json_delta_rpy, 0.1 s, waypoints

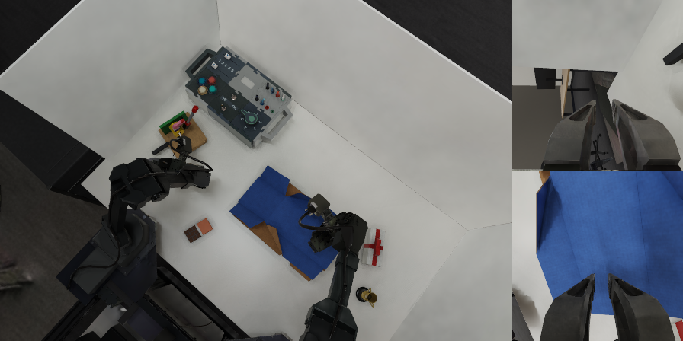R 367 -159 122, -29 20 -94, 92 -22 -33, 13. L 202 399 129, -34 89 -31, 23 -24 -94, 17. Camera 205 -39 1269, 17 13 -98, 64 -77 1

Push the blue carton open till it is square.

{"right": {"position": {"x": -0.6, "y": -86.5, "z": -12.9}, "rotation": {"roll": 0.2, "pitch": -12.5, "yaw": 7.5}, "grip": 0.00}, "left": {"position": {"x": -19.3, "y": -18.6, "z": -18.9}, "rotation": {"roll": -15.0, "pitch": 15.5, "yaw": 2.1}, "grip": 0.30}}
